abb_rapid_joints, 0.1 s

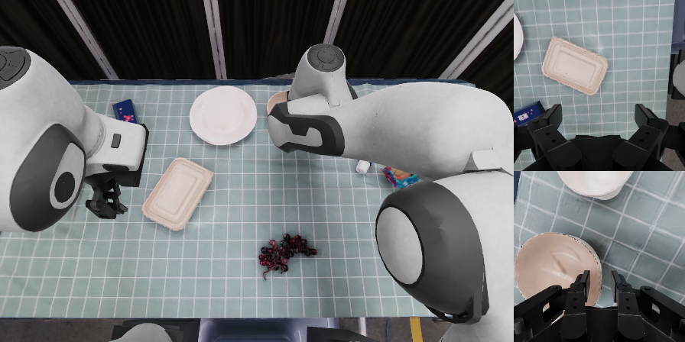R joints 4 31 11 -114 -10 153 41, 620 -75 65, 14 6 -99, -89 -43 -15, 26. L joints 0 -41 1 -154 0 113 44, 326 257 297, -1 -1 -100, -100 -3 1, 85. Camera 156 1 867, 36 2 -93, 8 -100 0
T_ROB_R: MoveAbsJ [3.8,30.8,11.3,-114.4,-9.7,153.0,41.1], vmax, fine, tool0;
T_ROB_R: g_MoveTo 26.0;
T_ROB_L: MoveAbsJ [0.5,-40.5,1.1,-154.3,0.1,113.1,44.3], vmax, fine, tool0;
T_ROB_L: g_MoveTo 85.0;

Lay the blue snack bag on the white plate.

T_ROB_R: MoveAbsJ [-1.4,22.2,13.7,-119.4,-6.0,147.9,35.3], vmax, fine, tool0;
T_ROB_R: g_MoveTo 25.9;
